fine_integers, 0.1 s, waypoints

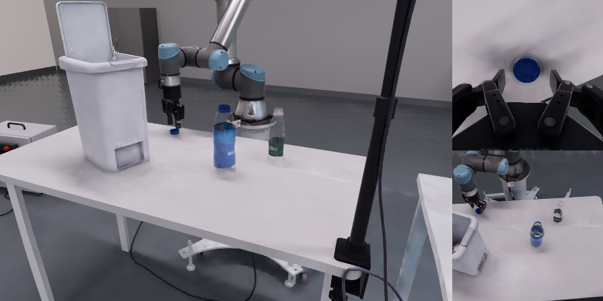R 399 -29 36, 0 0 -100, 0 -100 0, 62. Camera 1030 1127 484, -56 -72 -40, -79 61 0
39946,-2910,3560,31396,15,-41,6181

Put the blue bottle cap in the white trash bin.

40071,-2892,1929,31390,21,-53,6198
